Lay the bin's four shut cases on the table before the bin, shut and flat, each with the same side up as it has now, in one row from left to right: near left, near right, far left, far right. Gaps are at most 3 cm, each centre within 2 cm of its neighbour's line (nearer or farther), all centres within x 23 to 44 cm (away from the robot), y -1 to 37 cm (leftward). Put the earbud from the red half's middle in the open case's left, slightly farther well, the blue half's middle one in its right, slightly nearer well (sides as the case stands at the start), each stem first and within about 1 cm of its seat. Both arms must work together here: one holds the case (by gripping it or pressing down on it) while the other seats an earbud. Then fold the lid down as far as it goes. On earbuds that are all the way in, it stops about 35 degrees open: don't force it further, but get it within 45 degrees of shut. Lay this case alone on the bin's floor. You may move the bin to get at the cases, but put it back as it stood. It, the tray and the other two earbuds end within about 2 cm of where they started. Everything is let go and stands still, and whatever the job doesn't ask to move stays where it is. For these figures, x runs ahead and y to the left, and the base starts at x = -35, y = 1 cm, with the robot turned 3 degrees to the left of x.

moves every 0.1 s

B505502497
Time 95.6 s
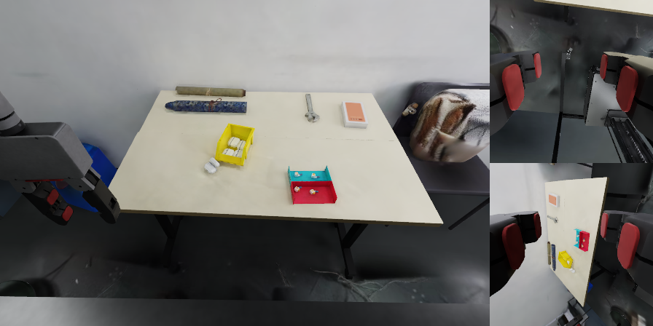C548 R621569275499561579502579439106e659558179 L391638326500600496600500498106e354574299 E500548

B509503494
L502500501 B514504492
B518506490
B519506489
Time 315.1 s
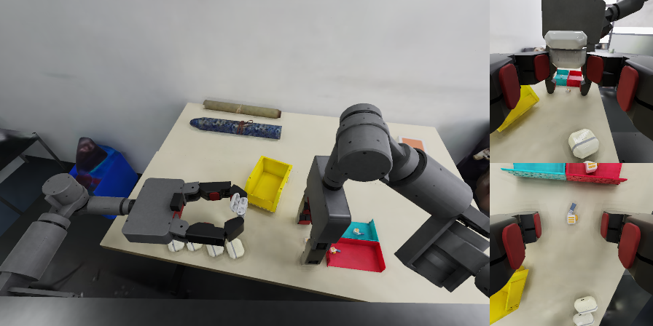C548 R539670328498600501494501400106e592597300 L493635329600500494494500400034e380627268 E500548

R500503499
R503513495
R500503499
R502512495498500498500e498505497
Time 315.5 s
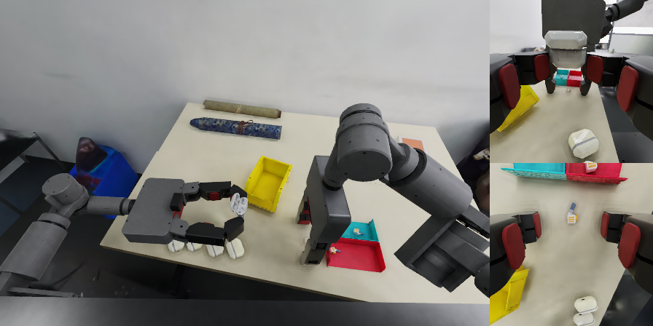C548 R539670328498600501494501400106e592597300 L493635329600500494494500400034e380627268 E500548

R500500500500500500500
R500500500500500500500
R499494502
R503501503
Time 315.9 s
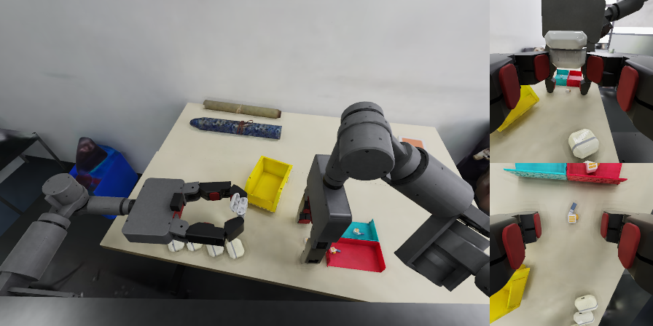C548 R539670328498600501494501400106e592596300 L493635329600500494494500400034e380627268 E500548

R503503502
hold
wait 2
R499498500
R499496499
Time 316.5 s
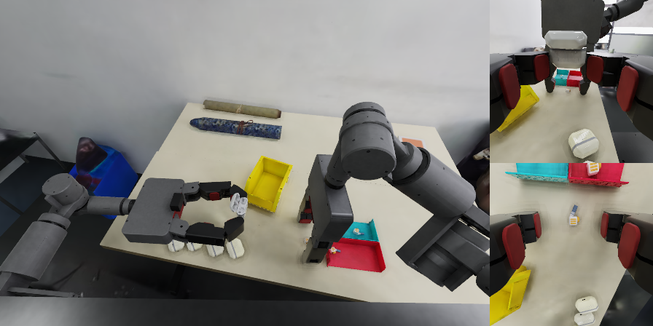C548 R540670328498600501494501400106e593596300 L493635329600500493493500400034e380627268 E500548

R498497498499499499500
R497498496499497498500
R497499496499497499500
R497500497499497499500
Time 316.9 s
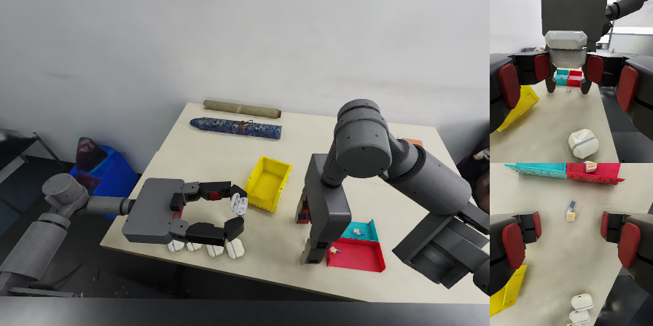C548 R538669327499600500498500400106e591595301 L493635329600500493493500400034e380627268 E500548

R499500498
hold
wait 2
R500502500
R500504501
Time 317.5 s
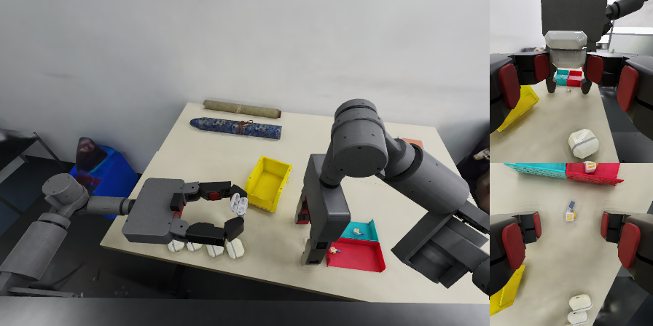C548 R538670327500600500499500400106e590595301 L493635329600500494494500400034e380627268 E500548

R500504501
R500504500501499500500
R501504500
R500503500
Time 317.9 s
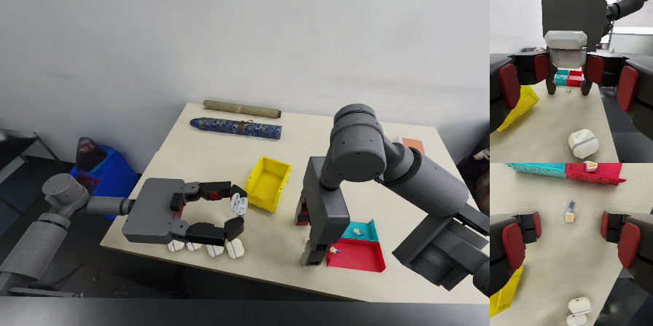C548 R538671327500600500500500400106e591596301 L493635329600500494494500400034e380627268 E500548

R500502500
R500502500
hold
hold
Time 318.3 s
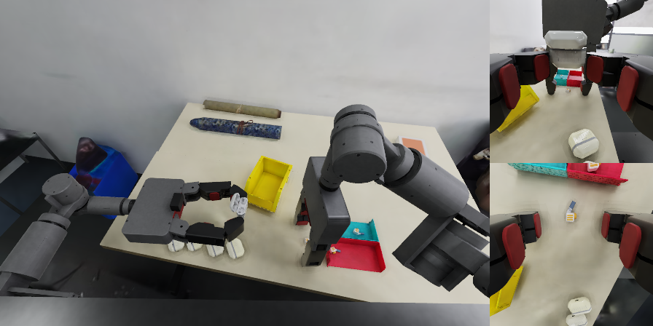C548 R538671327500600501501501400106e591596301 L493635329600500494494500400034e380627268 E500548

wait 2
R500500500499500500495
R499499500499500500495
R500499500500500500489
R500500500500500500489
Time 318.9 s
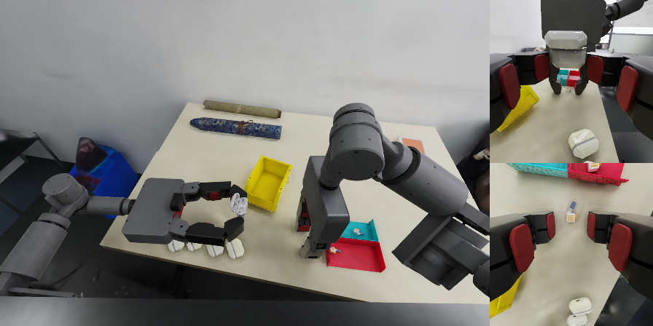C548 R538671327500600500500500400076e591595301 L493635329600500494494500400034e380627268 E500548

R500501500500500500489
R500502500500500500489
R500502500500500500489
R500502500500500500489
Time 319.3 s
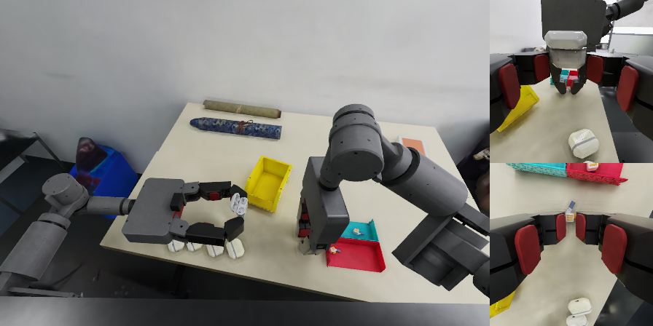C548 R538672327500600500500500400036e591596301 L493635329600500494494500400034e380627268 E500548

R500503500500500501489
R500504500500500500489
R500504500500500500492
R500503500500500500489
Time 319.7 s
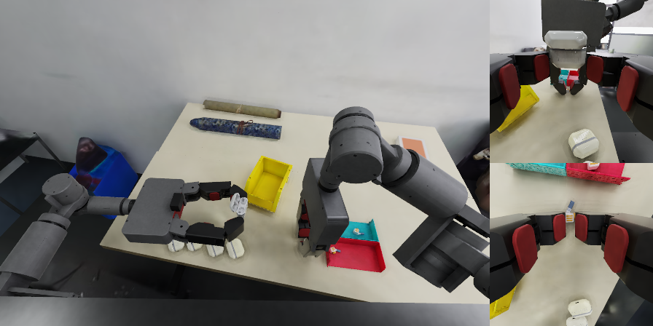C548 R538673327499600500500500400008e591596300 L493635329600500494494500400034e380627268 E500548

R500502500500500500495
R500502500e498505497
R500502500e498505497
hold
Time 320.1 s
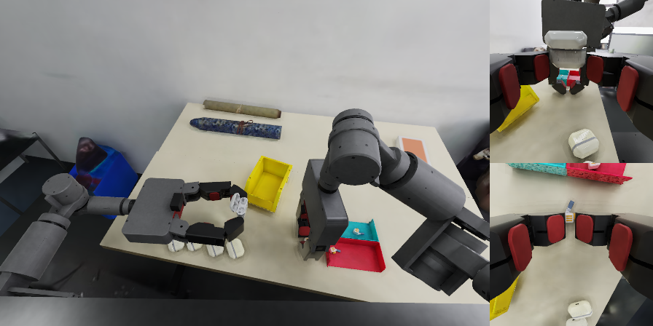C548 R538674327500600500500500400003e591597300 L493635329600500494494500400034e380627268 E500548

R501501500500500500505
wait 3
R500499500500500500490
R500497500
R500493500
R500490500
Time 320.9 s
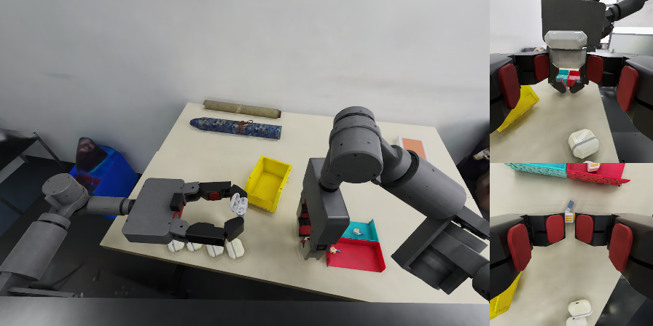C548 R538672327500600500500500400003e590597300 L493635329600500494494500400034e380627268 E500548

R500482500
R500475500
R499468501500500504498
R498463502500500507498
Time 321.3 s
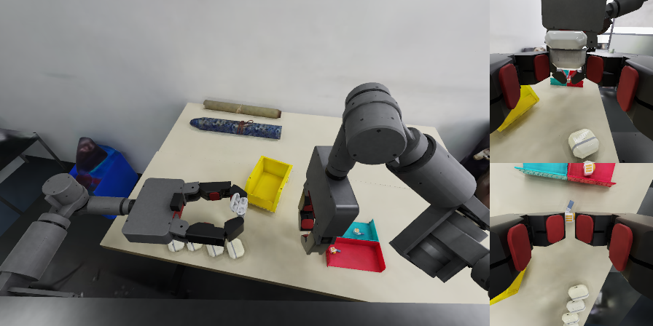C548 R538661327496600500500500400003e591593302 L493635329600500494494500400034e380627268 E500548

R498461504501501515498
R496460506500501521498
R497461507500501524498e547507496
R495461507500501526498e548511490
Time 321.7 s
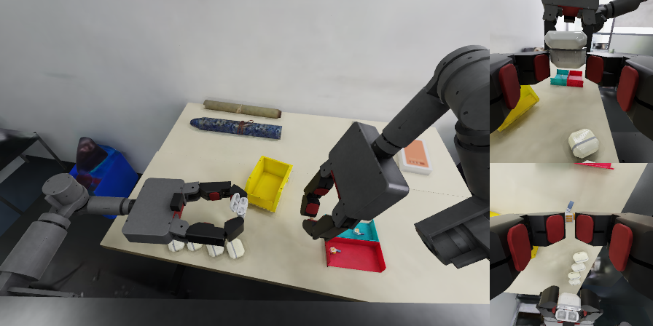C548 R536644330466594501499500400003e605594302 L493635329600500493493500400034e380627269 E500548

R490463506501500526498
R484466505502499526498
R475471503503498526498
R471475503503497526498
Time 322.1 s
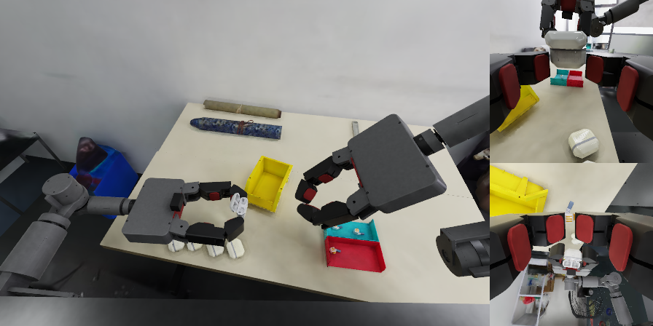C548 R528630332433574503500505400003e616604293 L493635329600500493493500400034e380627269 E500548

R468476503504497526498
R467475503504497526498
R467476502504496526498
R467476502504496526498
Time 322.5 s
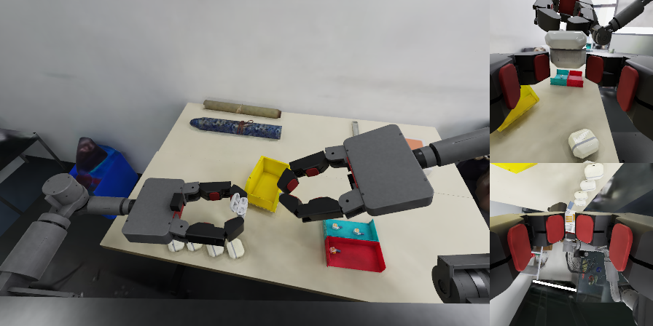C548 R514620333410544503503513401003e614617281 L493635329600500493493500400034e380627269 E500548

R468478502503497524498
R468479502503497523498
R473488501502498516498
R477497500501499510498
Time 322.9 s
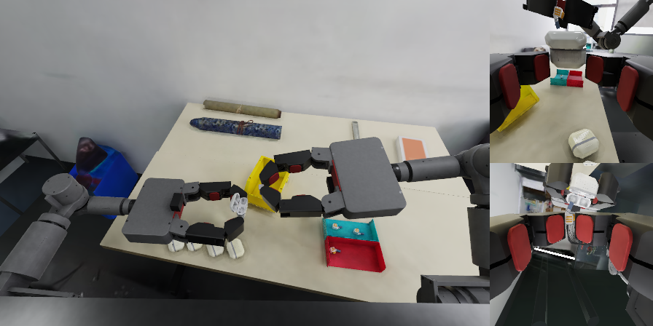C548 R502614334402518501503518402003e606625273 L493635329600500493493500400034e380627269 E500548

R480504500501500504498
R482508499
R484509500
R484508499
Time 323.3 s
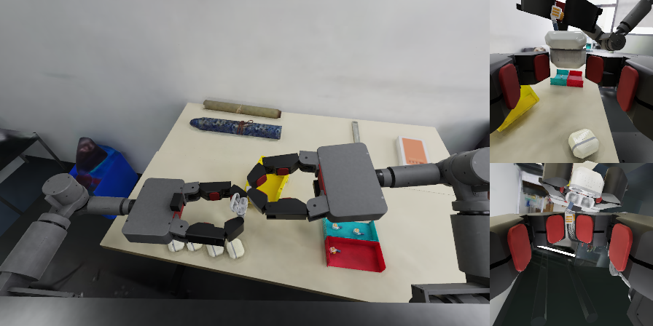C548 R495616334401516501502519402003e601626270 L493635329600500493493500400034e380627269 E500548

R488506500
R492504500
R496502500e504500500
Re505500500
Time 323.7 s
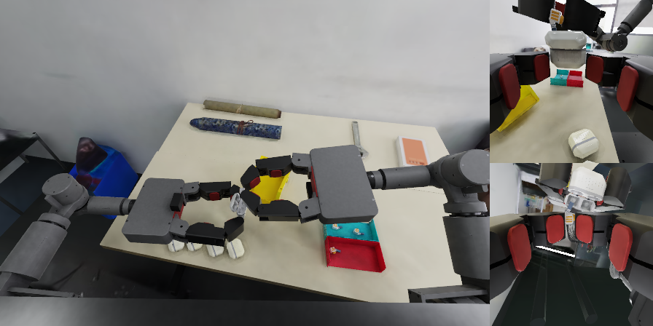C548 R492618334401516501502519402003e600627270 L493635329600500493493500400034e380627269 E500548

hold
hold
hold
R501503500498500501498
R502507501496501501498
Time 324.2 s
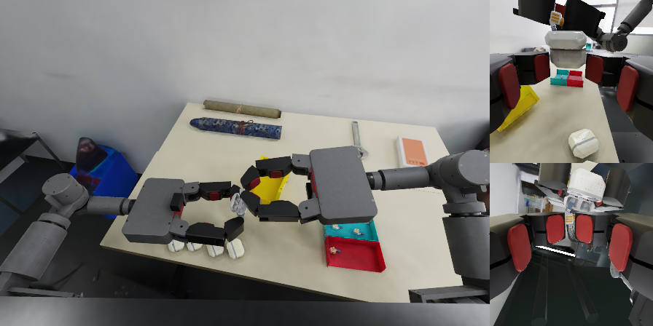C548 R492619334401515501502517401003e600627269 L493635329600500493493500400034e380627269 E500548

R501508501496501501498
R501507501
R500506501
R499505501
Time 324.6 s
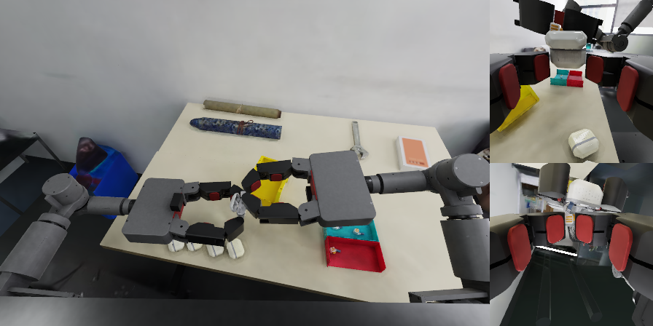C548 R492621334401514501501514401003e601627268 L493635329600500493493500400034e380627269 E500548

R498504501
R497503502
R498502502e505500498
R499503501e506501498
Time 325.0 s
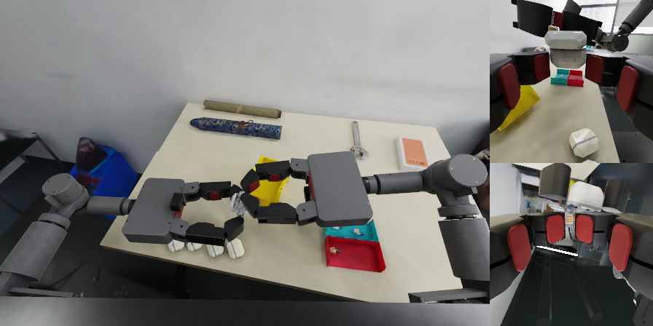C548 R491622335401514501501514401003e601627268 L493636330600501494494500400034e380627269 E500548

hold
hold
hold
hold
R501500500499501500540
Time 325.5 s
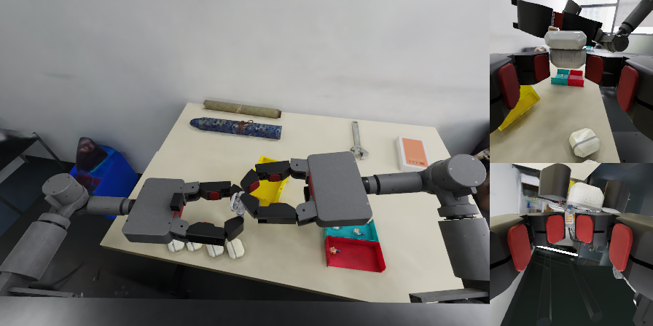C548 R491623335401514501501514401012e602627268 L493636330600501494494500400034e380627269 E500548

R503500500498501500540
R504500500495501501540
R505499500492501501540
R504498500492501501540
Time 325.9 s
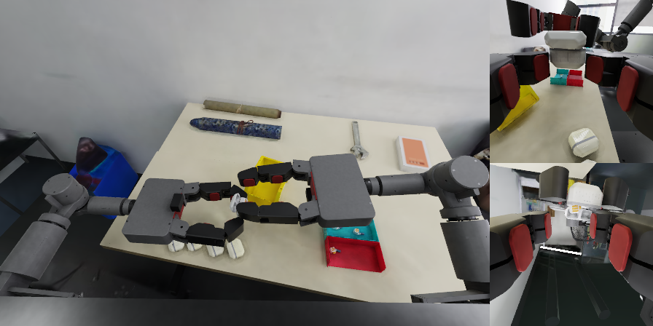C548 R493623335401513502499506400087e602628268 L493636329600501493493500400033e380627269 E500548

R503498500493501501528
R504497500493501501513
R505496501493501501500
R506494501494501501500
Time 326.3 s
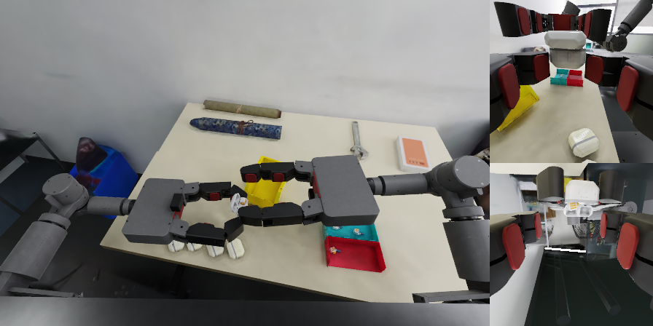C548 R494621335401512501498496400106e603627268 L493636329600501493493500400033e380627269 E500548

R506492500494501501500
R508491500496500501500
R511491501
R521490503500501497500
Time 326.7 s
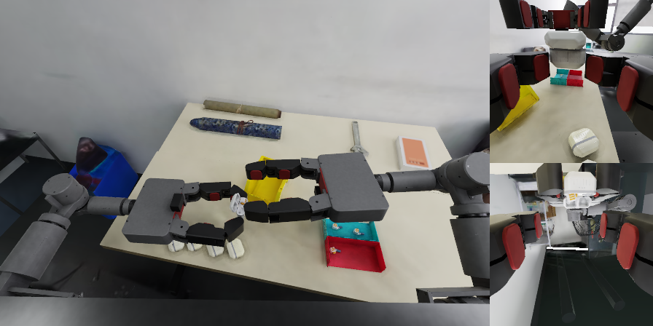C548 R499618335401512501498492400106e606626270 L493636329600501493493500400033e380627269 E500548

R530490504500501494500
R542497507501502487500
R550505510501503480500
R553510513501503477500
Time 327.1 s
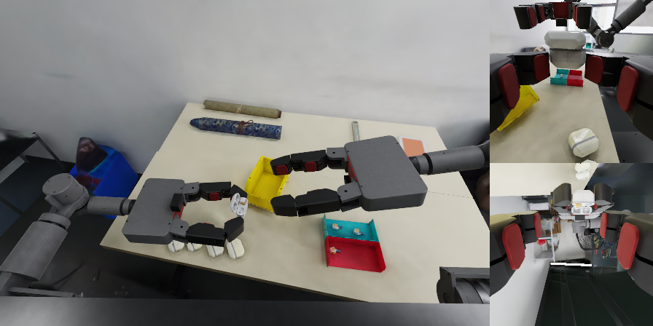C548 R517617338405532504493493401106e618619277 L493636329600501493493500400033e380627269 E500548

R554512513501503476500
R556512513501503476500
R556511513501504476500
R555512513501504475500
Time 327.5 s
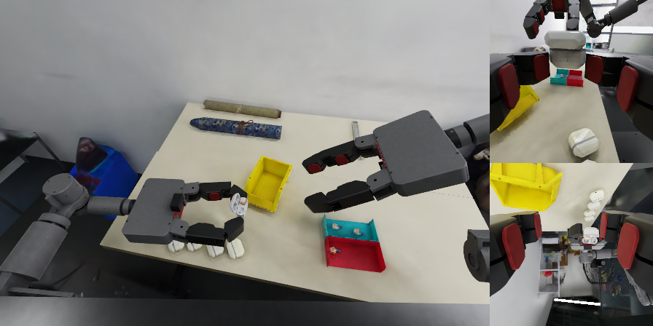C548 R539622343423563508487497401106e628603288 L493636329600501493493500400033e380627269 E500548

R554514512501503475500
R550521509500501474500
R547528507498500473500
R545534505497500472500
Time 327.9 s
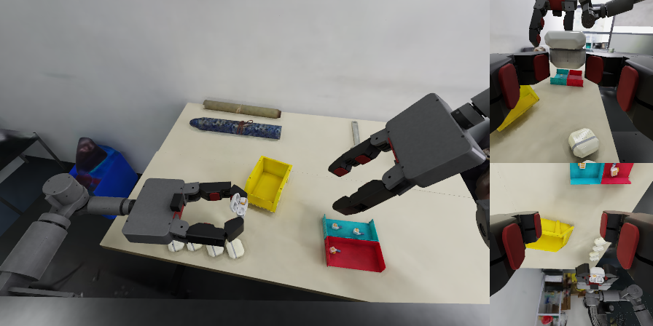C548 R560633346453588508486501401106e628588298 L493636329600501493493500400033e380627269 E500548

R543536504497500472500
R542536502496499472500
R541537502496499472500
R530536502498500479500
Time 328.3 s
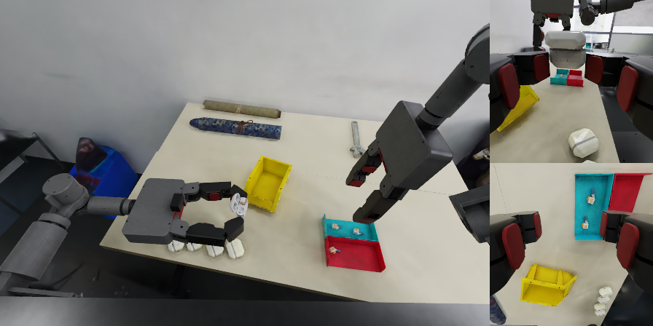C548 R577648347490600502487500401106e619583304 L493636329600501493493500400033e380627268 E500548

R521534502499500486500
R510526501499500493500
R503518500
R500509500
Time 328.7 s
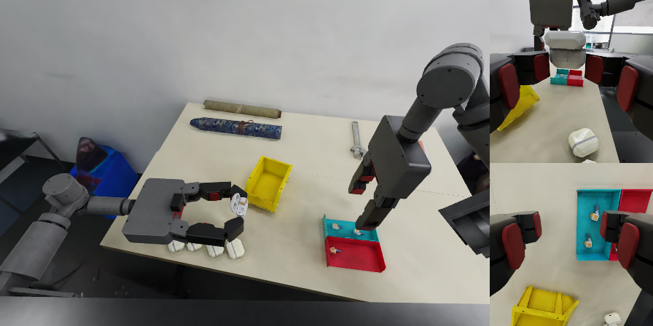C548 R581658347500600500487500401106e616586303 L493636329600501493493500400033e380627269 E500548

R500503500
hold
hold
R498506499
R497512499
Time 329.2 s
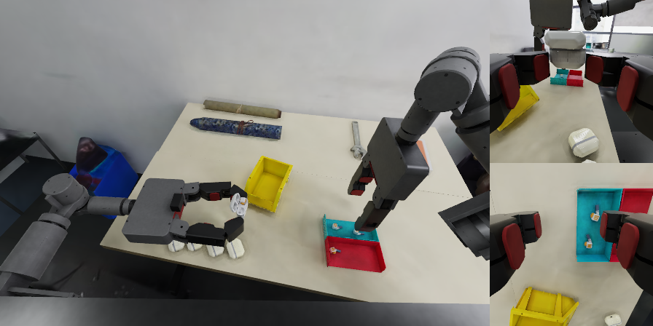C548 R581660347499600500487500401106e616588302 L493636329600501493493500400033e380627269 E500548

R498515498500499500500
R498516498
R499513498
R499510499
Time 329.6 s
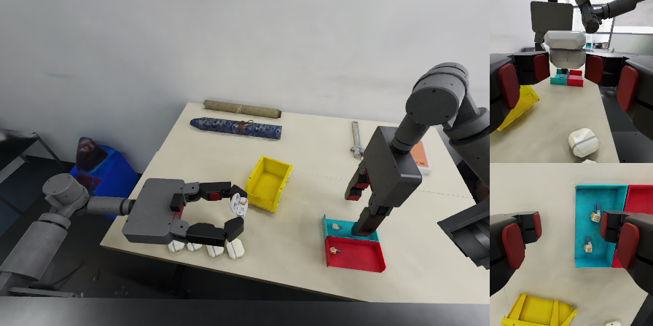C548 R580665346499600500487500401106e616591301 L493636329600501493493500400033e380627269 E500548

R499505497e495509497
R499502494e495509497
R500501492
R502500492
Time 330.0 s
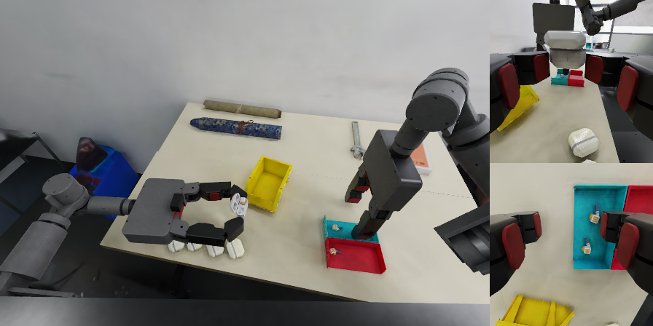C548 R580666344500600501488500401106e615594299 L493636329600501493493500400033e380627269 E500548

R501500492
R502501492
R502501492
R502500493
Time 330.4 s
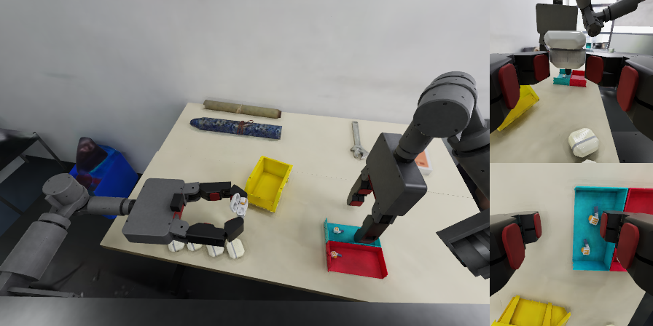C548 R581666341500600501488501401106e616596298 L493636329600501493493500400033e380627269 E500548

R501500497
hold
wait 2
R501502500
R502504500500502500500
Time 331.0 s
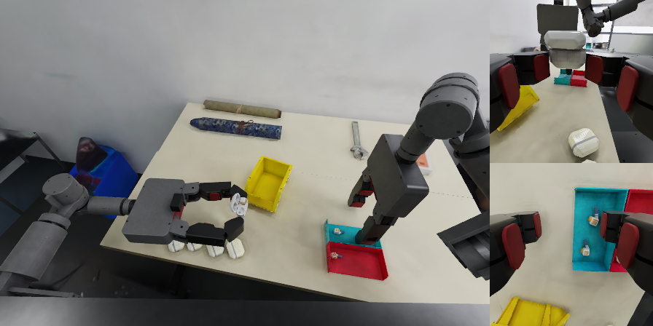C548 R582666340500600500487500401106e617596298 L493636329600501493493500400033e380627269 E500548

R502506501
R501506501500502500500
R501505501
R500504501
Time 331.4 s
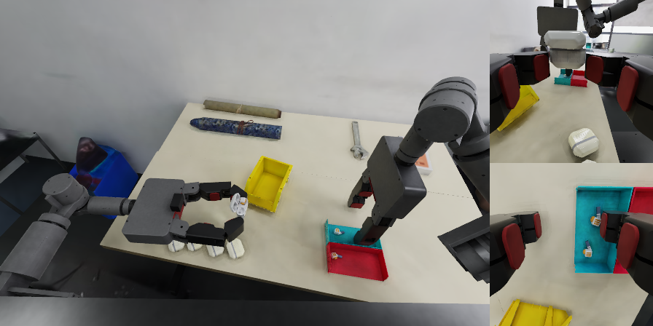C548 R582668341499600501485501401106e617597297 L493636329600501493493500400033e380627269 E500548

R500502505
R501501508
R502500511502500500500
R502500513
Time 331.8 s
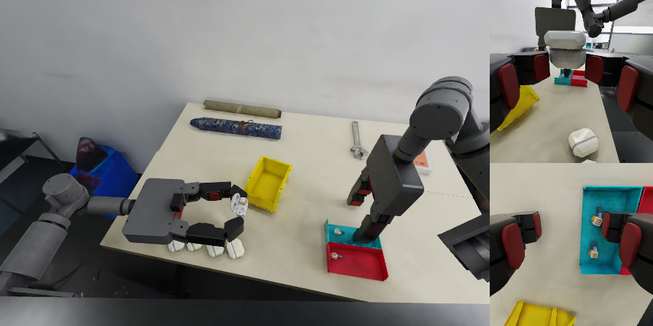C548 R582669344499600502485502401106e617596297 L493636329600501493493500400033e380627269 E500548

R502500513502500499500
R502499513
R502499513502500500500
R502499512503500500500
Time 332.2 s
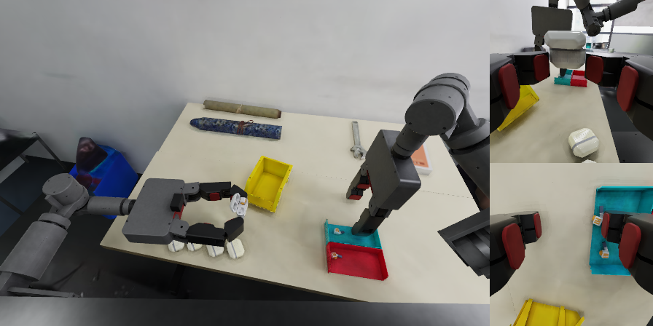C548 R583668349500600504485504401106e617595298 L493636329600501493493500400033e380627269 E500548

R501500510
R501499510502500500500
R501499510503500500500e494505499
R501499509e493506499
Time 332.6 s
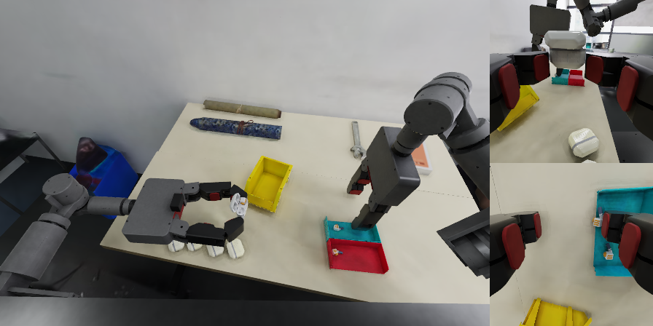C548 R584668354501600508485508401106e617595298 L493636329600501493493500400033e380627269 E500548

R501499508502500499500
R501499509503500499500
R502500512503500500500
R502501514503500500500
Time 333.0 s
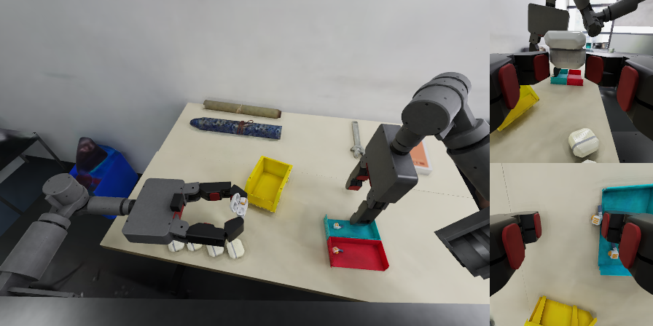C548 R584667358501599512485512402106e616596298 L493636329600501493493500400033e380627269 E500548

R502500516503500499500
R502499518503500499500e493500502
R502498518e492500502
R502499518502500500500
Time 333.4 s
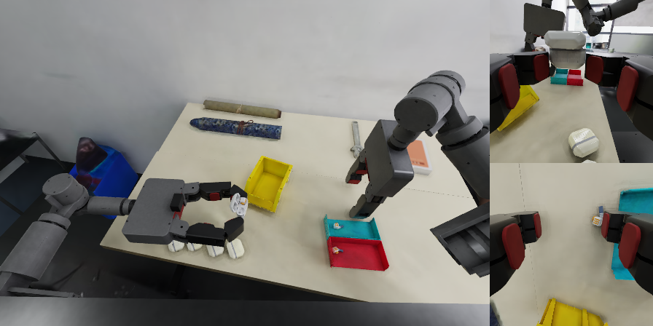C548 R586667365502599515485515402106e614595299 L493636329600501493493500400033e380627269 E500548

R502499516
R502499514502500500500
R500497502500500500500
R498496490
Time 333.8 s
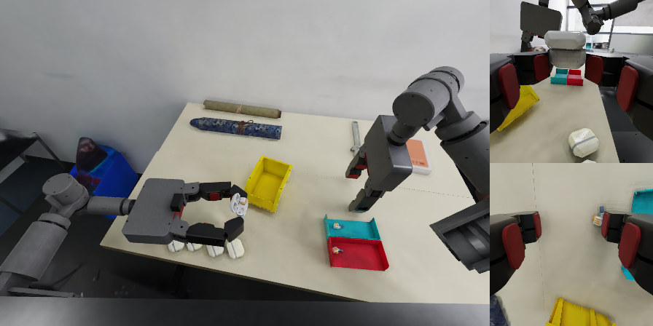C548 R587666368503599517485517403106e613593300 L493636329600501493493500400033e380627269 E500548

R497495483495503501500e490500503
R496496481492506502500e485495507
R494499485492513502500
R492502489493519502500
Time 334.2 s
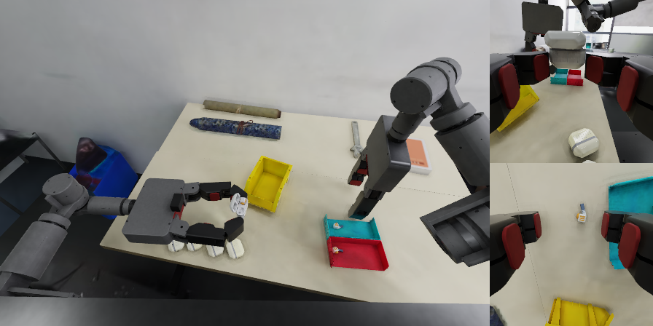C548 R585666361501600506471506404106e609592302 L493636329600501493493500400033e380627269 E500548

R492503492494518502500
R494503493495516502500
R497501496498509501500
hold
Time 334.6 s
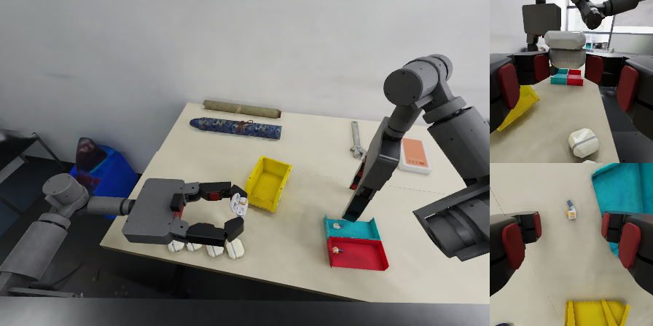C548 R583667359500600500454500411106e605590304 L493636329600501493493500400033e380627268 E500548

hold
hold
hold
R499500492500493500500
R498500484500486500500
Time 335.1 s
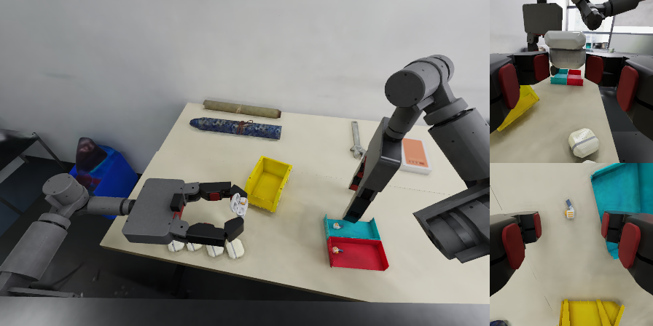C548 R582666357500600501460501408106e606591303 L493636329600501493493500400033e380627268 E500548

R497500477499480500500
R497500474499478500500
R498500477500484500500
R498500481500490500500
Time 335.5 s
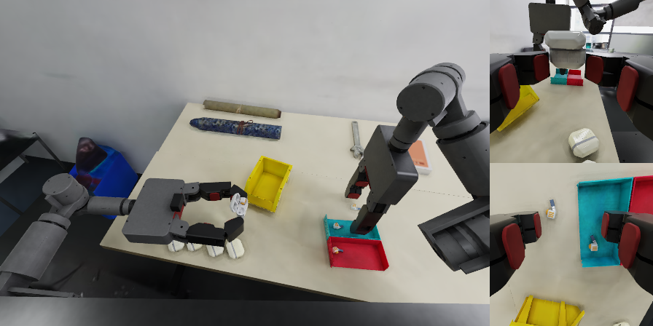C548 R581666348499600500485500401106e608596300 L493636329600501493493500400033e380627269 E500548

R499500486500496500500
R499501489
R499501490
R499500490
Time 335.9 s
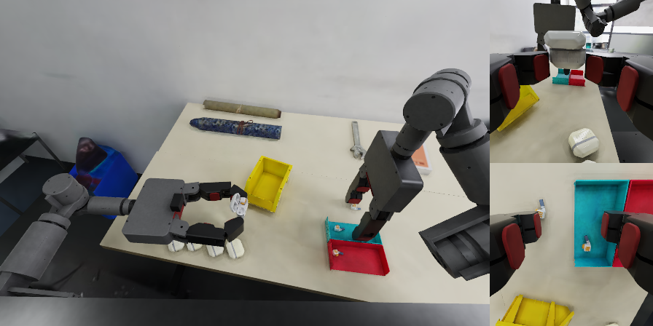C548 R580666343500600501487500401106e609598298 L493636329600501493493500400033e380627269 E500548

R499500491e507500498
R499501492e509499499
R502501506500506500500
R504501520500512500500
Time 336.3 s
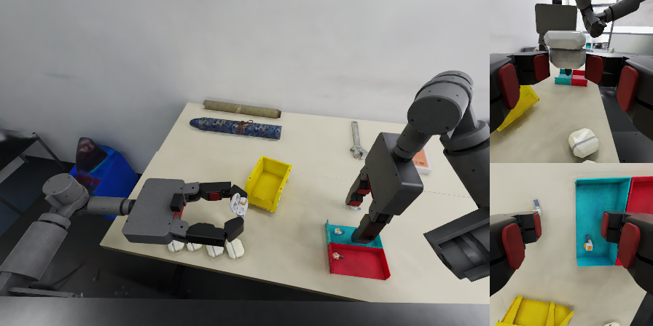C548 R580666343499600500482500402106e611598299 L493636329600501493493500400033e380627269 E500548

R505500530500517500500
R505500534500520500500
R505501532500519500500
R504503528500516500500
